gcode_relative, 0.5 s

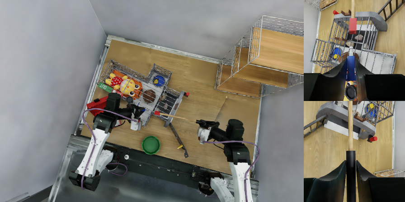R 291 -149 224, 30 77 -57, 88 2 48, 18. L 283 167 232, 29 -85 -44, -87 -3 -50, 14. Camera 172 93 1117, 19 4 -98, 23 -97 0

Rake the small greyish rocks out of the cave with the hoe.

T1 G91 G1 X0.0 Y0.0 Z0.0 A0.0 B0.0 C0.0 S0.0
T2 G91 G1 X0.5 Y-1.4 Z-0.6 A0.0 B0.0 C0.0 S0.0
